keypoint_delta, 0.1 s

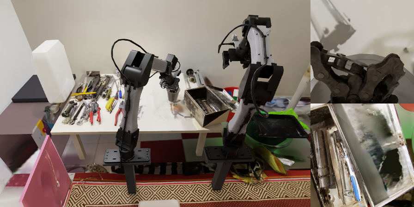R 373 433 829, 0 89 45, 100 0 1, 94. L 100 647 966, 27 84 48, 88 -1 -48, 21. Camera 730, 0 62 78, 100 0 0

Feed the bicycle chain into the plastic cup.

R500500500 L501494502493481532530481512
